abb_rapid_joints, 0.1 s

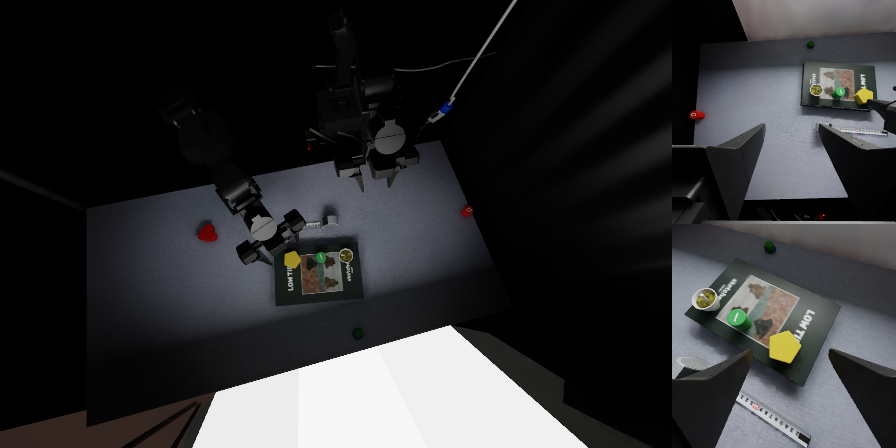R joints 24 124 104 -35 0 1, 510 -29 94, 52 22 -82, 38 -92 -1, 85. L joints -2 101 105 -64 0 1, 428 236 234, 51 -2 -86, -5 -100 -1, 61. Camera 695 75 914, -27 6 -96, 23 97 0
T_ROB_R: MoveAbsJ [23.7,124.2,103.7,-34.7,0.4,1.0], vmax, fine, tool0;
T_ROB_R: g_MoveTo 84.7;
T_ROB_L: MoveAbsJ [-1.7,100.6,104.9,-64.1,0.2,0.9], vmax, fine, tool0;
T_ROB_L: g_MoveTo 61.2;

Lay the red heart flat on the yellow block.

T_ROB_R: MoveAbsJ [20.6,118.6,93.9,-31.4,4.1,7.4], vmax, fine, tool0;
T_ROB_L: g_MoveTo 62.4;
